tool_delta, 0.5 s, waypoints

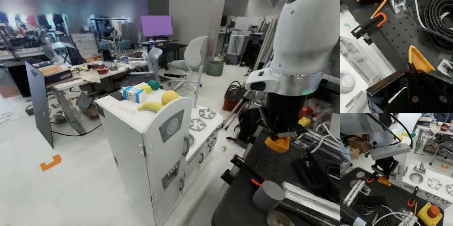R 317 289 300, 28 96 5, 17 0 -98, 2. Camera 373, 1 57 82, 100 -1 0

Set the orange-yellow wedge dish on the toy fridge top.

R502502499500500500499
